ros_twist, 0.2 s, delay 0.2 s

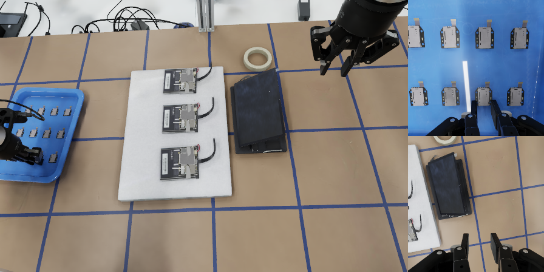R 512 -250 358, 0 -2 -100, -17 -99 2, 34. L 474 555 15, 0 -1 -100, -4 -100 1, 24. Camera 188 -11 778, 42 4 -91, -2 -100 -5

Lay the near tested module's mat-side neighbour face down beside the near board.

right_twist: {linear: {x: 0.000, y: 0.000, z: 0.000}, angular: {x: 0.00, y: 0.00, z: 0.00}}
right_gripper: {position: 0.034}
left_twist: {linear: {x: -0.001, y: 0.000, z: 0.060}, angular: {x: 0.00, y: 0.00, z: 0.00}}
left_gripper: {position: 0.000}
